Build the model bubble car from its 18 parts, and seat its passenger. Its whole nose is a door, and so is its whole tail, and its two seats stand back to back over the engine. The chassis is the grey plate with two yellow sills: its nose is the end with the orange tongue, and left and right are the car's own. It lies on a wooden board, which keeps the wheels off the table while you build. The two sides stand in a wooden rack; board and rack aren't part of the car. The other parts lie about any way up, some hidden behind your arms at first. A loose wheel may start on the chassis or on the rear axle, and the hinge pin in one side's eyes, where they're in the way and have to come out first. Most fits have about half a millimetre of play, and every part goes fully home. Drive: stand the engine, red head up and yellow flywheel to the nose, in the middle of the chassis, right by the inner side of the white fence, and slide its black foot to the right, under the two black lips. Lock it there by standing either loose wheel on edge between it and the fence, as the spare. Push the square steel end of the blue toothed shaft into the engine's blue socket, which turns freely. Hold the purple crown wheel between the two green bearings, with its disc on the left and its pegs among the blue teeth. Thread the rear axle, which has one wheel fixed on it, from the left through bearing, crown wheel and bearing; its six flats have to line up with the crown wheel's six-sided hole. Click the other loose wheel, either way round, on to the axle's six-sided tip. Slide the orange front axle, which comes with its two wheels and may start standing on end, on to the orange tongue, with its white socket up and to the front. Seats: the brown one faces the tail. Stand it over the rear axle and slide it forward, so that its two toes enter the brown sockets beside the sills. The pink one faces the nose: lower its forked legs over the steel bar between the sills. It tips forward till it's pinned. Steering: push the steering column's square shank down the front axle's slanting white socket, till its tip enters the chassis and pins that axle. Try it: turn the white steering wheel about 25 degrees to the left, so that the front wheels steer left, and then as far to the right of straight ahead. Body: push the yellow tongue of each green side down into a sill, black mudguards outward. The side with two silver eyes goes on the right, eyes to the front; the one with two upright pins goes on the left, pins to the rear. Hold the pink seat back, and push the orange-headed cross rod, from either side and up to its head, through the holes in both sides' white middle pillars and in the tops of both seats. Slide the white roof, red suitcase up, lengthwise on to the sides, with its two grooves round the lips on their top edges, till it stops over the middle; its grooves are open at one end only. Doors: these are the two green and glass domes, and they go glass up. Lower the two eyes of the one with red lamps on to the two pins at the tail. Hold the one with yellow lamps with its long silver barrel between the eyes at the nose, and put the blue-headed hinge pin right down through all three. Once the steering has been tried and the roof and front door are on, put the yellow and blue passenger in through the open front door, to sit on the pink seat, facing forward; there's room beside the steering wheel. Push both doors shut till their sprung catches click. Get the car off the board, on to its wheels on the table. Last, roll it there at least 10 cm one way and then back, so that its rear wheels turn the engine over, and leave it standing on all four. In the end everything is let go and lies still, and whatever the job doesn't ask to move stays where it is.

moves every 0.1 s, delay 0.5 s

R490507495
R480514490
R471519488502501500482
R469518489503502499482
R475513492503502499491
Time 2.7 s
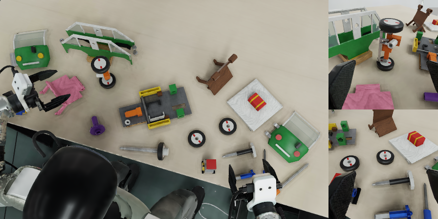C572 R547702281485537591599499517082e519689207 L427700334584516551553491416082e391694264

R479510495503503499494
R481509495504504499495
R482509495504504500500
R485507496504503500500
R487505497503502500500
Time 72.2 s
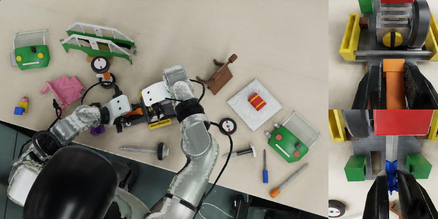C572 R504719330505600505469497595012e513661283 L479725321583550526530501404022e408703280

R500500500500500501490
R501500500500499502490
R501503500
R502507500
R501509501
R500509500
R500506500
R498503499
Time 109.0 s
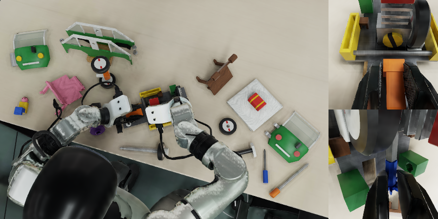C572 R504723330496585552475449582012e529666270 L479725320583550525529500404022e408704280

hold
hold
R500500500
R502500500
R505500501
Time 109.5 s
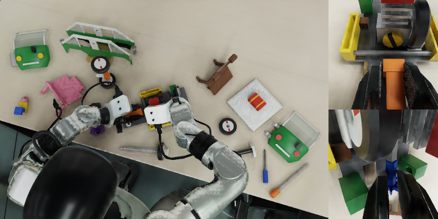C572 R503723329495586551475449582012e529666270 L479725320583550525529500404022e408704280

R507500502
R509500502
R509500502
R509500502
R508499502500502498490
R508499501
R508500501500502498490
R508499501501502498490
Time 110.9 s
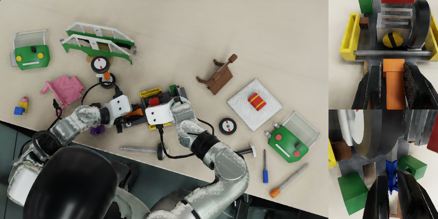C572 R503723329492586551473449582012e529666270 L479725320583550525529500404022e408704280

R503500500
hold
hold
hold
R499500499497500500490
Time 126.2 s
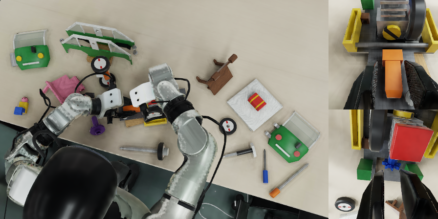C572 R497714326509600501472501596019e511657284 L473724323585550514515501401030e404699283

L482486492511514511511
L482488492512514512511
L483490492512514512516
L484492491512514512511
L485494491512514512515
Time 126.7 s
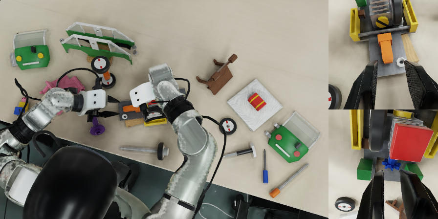C572 R497714326509600501472501596019e511657284 L462716320580559507499512401030e395690283

L485495491512514512511
L486496492513514512513
L486497493513514512509
L487499493513514513509
L487500493512514513505
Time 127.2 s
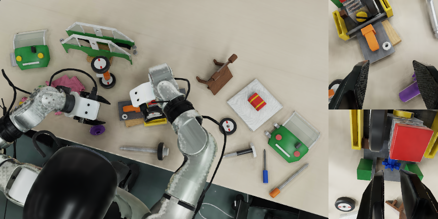C572 R497714326509600501472501596019e511657284 L455712314569573499473525407052e390681284

L488501494512514512500
L489501496511512511500
L492501499509509508500
L493501500509508508500
L493503499509508509500
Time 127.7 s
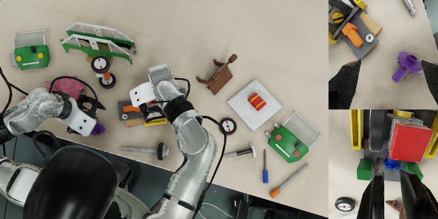C572 R497714326509600501472501596019e511657284 L449711309553585499447532422071e387674283

L493503499508508509500
L493504500508510510500
L492506500510512512500
L493505501507508509500
L494504501503502505500
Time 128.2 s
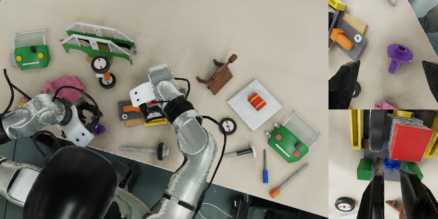C572 R497714326509600501472501596019e511657284 L446712306541591503429534438072e387669283

L496502503
L496501503
L497501504
L497500504
L499500505
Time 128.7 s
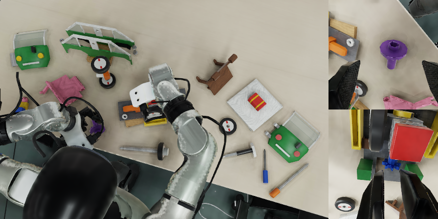C572 R497714326509600501472501596019e511657284 L445713305531595508416531455072e387667285

L498501503
L499500502
hold
hold
hold
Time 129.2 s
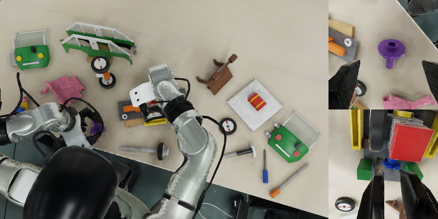C572 R497714326509600501472501596019e511657284 L444714305529595508416530455072e387666285

hold
L502509502499504502495
L503518503498507504495
L501518501497506504500
L498520497497504504500
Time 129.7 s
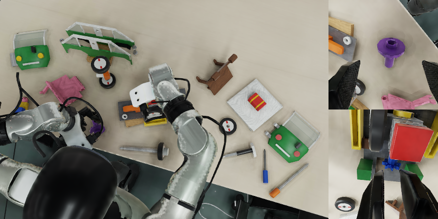C572 R497714326509600501472501596019e511657284 L444714305529595509416530454072e388667285

L500518498498503503500
L502513499499502502500
L501511499
L502510499
L503510499
L502507499
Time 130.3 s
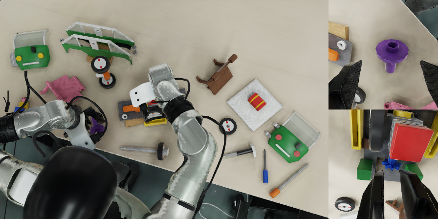C572 R497714326509600501472501596019e511657284 L445719307527596506413527458067e389672287

L501506499
L502507500
L503508499
L503507499
L503504499500502499460
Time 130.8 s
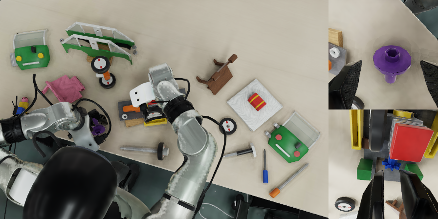C572 R497714326509600501472501596019e511657284 L446724307525597505412525459067e391676288

L502502499500502499460
L502500498500501499460
L501500498500501500460
L501500498500501500460
L501500498500501500460
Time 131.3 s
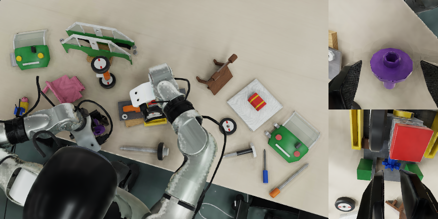C572 R497714326509600501472501596019e511657284 L446727307525597505413525458060e391678288

L501500498
L501500498
hold
hold
hold
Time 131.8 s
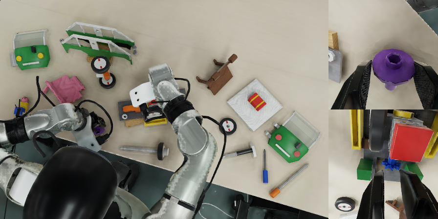C572 R497714326509600501472501596019e511657284 L446727307526597505412526459045e392678288

L501493500
L500486500
L501480500
L501479501
L501486501
L500493501
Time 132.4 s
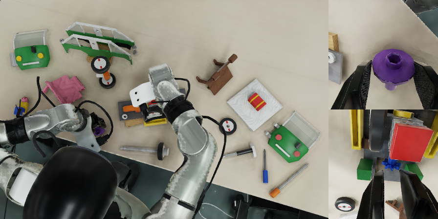C572 R497714326509600501472501596019e511657284 L446727307525597505412525460045e392678288

L500497501
L500498501
L500498502
L500498502
L500499502
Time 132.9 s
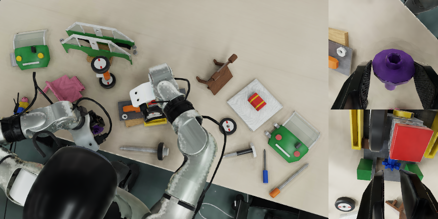C572 R497714326509600501472501596019e511657284 L447721306526597505412525460045e391675289

hold
hold
R501501496502501508500
R501501492503501516500
R499502488504500522500
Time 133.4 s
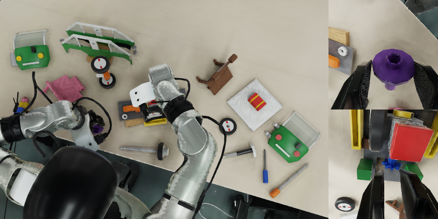C572 R497714326509600501472501596019e512657283 L447720306526597505412525460045e391675289

R494502487505499524500
R493501487505499524500
R492500486505499524500
R494499487506499524507
R495499486506499525507
R494498486507499525510
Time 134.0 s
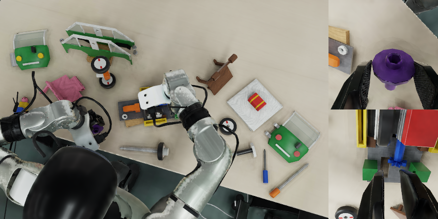C572 R500715324492600505475493597019e520657279 L447720307526597505412525460045e391675289

R494497486507499525507
R495495485507499525511
R497495485507499525508
R500495484508501525512
R501494484508501525509
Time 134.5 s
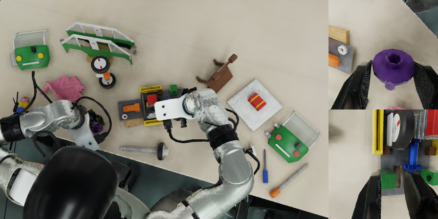C572 R501717317459590513483479596026e531662268 L447720307526597505412525459045e391675289

R502494481508501525513
R504494480508501524509
R506496474506501517510
R508496474505501510507e503510476
R507498474503500505500e504504477
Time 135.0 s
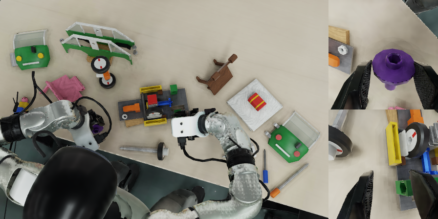C572 R501718309430569519493467594043e536669258 L447720307526597505412525459045e391675289

R504498479503499504500
R504498483
R503500484
R503500486
R502500488
